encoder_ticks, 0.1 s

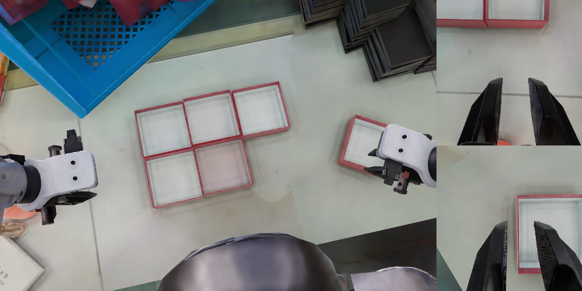R joints 31 -66 -29 -23 23 25 65, 165 -253 75, 28 47 -84, 85 -53 -1, 21. L joints -46 97 -46 -17 -35 15 -67, 215 190 109, 0 -44 -90, -100 -1 1, 21. Camera 105 16 708, 22 -5 -98, -21 -98 0
2400,1298,1723,1789,2311,2331,2783,21,1522,3153,1522,1857,1652,2215,1284,21

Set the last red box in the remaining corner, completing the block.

2412,1296,1712,1804,2302,2316,2797,22,1522,3153,1522,1857,1652,2215,1284,22
